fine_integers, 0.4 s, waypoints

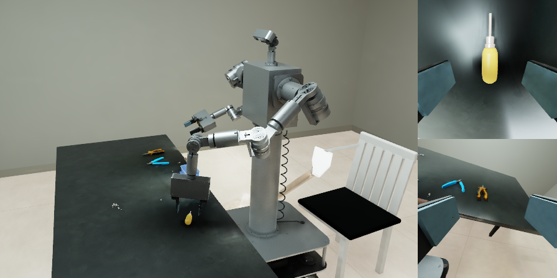R 310 -410 126, 93 -1 -37, 9 -96 27, 82. L 561 390 54, 7 -3 -100, -90 42 -8, 82. Camera 943 1679 854, -32 -88 -34, -94 34 0
30987,-41027,12608,24420,3452,16551,8200,56089,38964,5399,-16640,26103,-1071,8200

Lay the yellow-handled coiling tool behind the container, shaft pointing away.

30886,-41038,12403,24417,3455,16559,8200,56093,39254,4502,-16746,26037,-1066,4693
